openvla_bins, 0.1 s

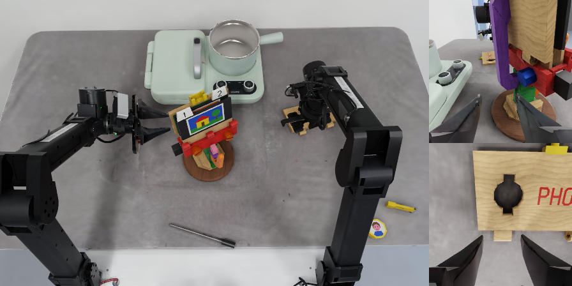R 272 -43 949, 0 44 90, 96 -25 12, 42. L -133 -55 830, 98 -3 21, 12 90 -43, 36. Camera 873, 0 -42 -91

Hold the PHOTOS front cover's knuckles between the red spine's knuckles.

128 129 130 128 128 128 122 128 128 128 128 128 128 102
